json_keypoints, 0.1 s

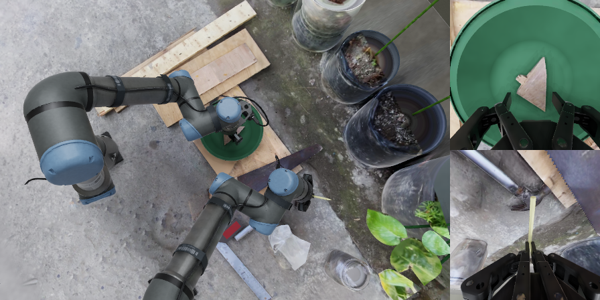R 611 -269 127, 36 -34 -87, 69 73 0, 5. L 488 100 44, 0 1 -100, 15 -99 -1, 77. Camera 339 -129 1202, 9 15 -99, 86 -52 0
{"right": {"points": [567.9, -227.9, 231.2, 602.9, -278.2, 127.3, 620.0, -260.1, 127.2]}, "left": {"points": [488.0, 99.6, 164.5, 494.9, 52.3, 44.2, 480.2, 148.3, 44.8]}}

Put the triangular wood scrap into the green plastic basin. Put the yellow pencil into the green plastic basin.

{"right": {"points": [547.7, -177.2, 229.9, 589.7, -221.2, 126.0, 601.7, -205.2, 126.0]}, "left": {"points": [488.1, 102.1, 217.6, 495.2, 55.0, 97.3, 480.6, 151.0, 98.0]}}
